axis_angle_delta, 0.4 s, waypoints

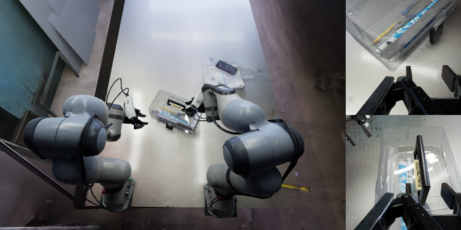R 425 -71 184, 29 70 -65, 92 -39 -1, 49. L 357 168 118, 25 -68 -69, -94 -35 0, 50. Camera -169 -17 1214, 46 1 -89, 5 -100 1

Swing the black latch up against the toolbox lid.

right position: -2.7 -5.9 5.5; rotation: -0.95 0.32 0.01 4.8
left position: -2.9 -9.4 -7.0; rotation: -0.93 -0.36 -0.04 12.4; gripper: 5.0
